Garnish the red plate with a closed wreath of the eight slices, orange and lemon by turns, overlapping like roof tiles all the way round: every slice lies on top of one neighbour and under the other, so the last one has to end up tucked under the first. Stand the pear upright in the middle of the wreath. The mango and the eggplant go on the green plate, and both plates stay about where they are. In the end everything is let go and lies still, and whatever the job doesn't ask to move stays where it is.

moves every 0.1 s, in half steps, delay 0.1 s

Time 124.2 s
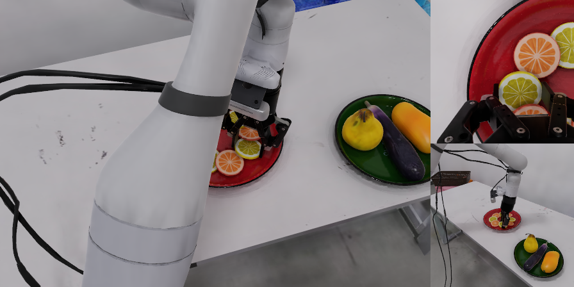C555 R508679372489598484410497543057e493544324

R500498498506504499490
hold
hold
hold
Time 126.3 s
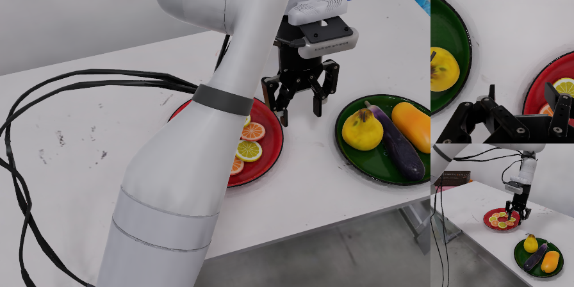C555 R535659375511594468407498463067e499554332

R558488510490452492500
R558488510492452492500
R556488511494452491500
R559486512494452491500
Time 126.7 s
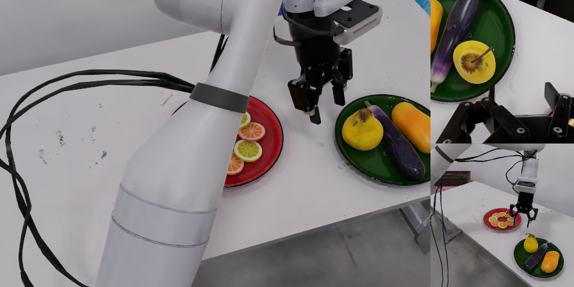C555 R550656377530590469430499429067e498554332

R559484512494452491500
R558484510496454491500
R545486507498468492500
R534490506499482496500
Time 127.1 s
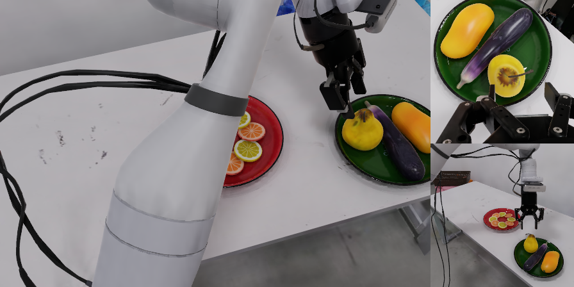C555 R560654379543587477453499412067e498550328

R517496504500492498500
R504500501
hold
hold
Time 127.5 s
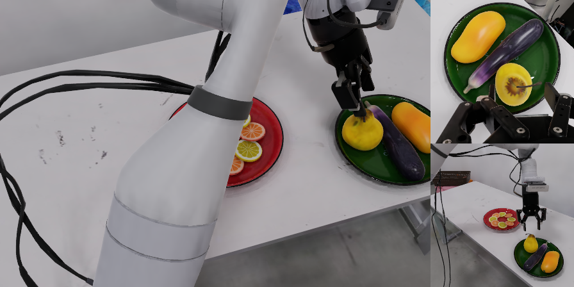C555 R564653379545587479458499409067e499549327

hold
R502516500500496500519
R504534499500492500519
R509562494500492500512
R515580492500494500500
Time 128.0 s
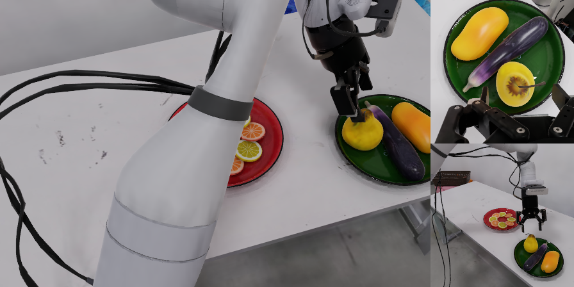C555 R564658380546587481462500408084e499549326

R518572489
R516558490
R513540493
R509530494
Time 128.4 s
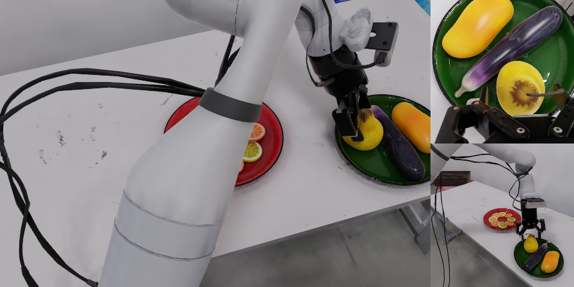C555 R567671378547587482464500407085e502551328

R505516497
R503506497
hold
hold
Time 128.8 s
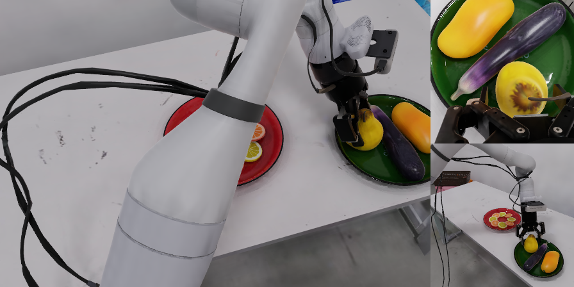C555 R568674378546587482464500407085e503552329

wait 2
R500502500500500500467
R500500500500500500467
R500500500500500500478
R500500500500500500490
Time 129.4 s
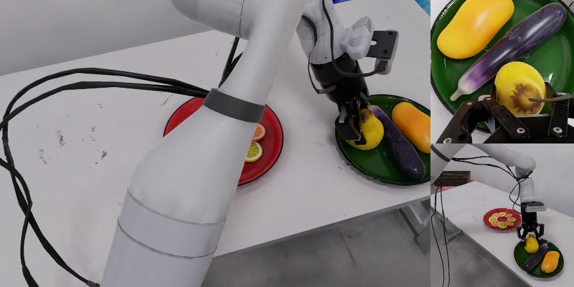C555 R568674378547587482464500407063e503552329

R500500500500500500491
R500500500500500500491
R500484500
R500468500
R492442502
R483426504
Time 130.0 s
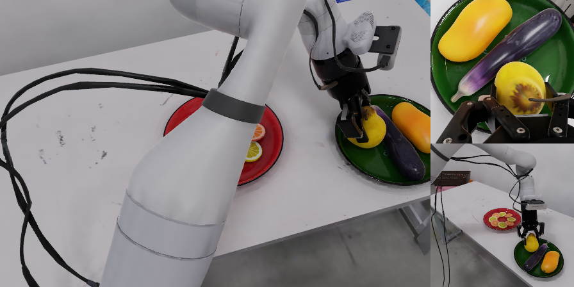C555 R568670377546586481463499407062e502551328

R454436507
R430454507
R398482505
R380500508
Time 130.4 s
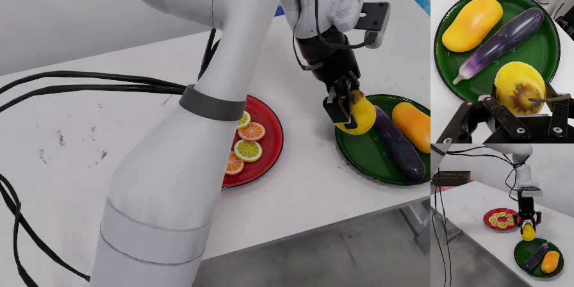C555 R558659377546587481463500407062e495546325

R370514506
R371516506
R370516506
R370516506
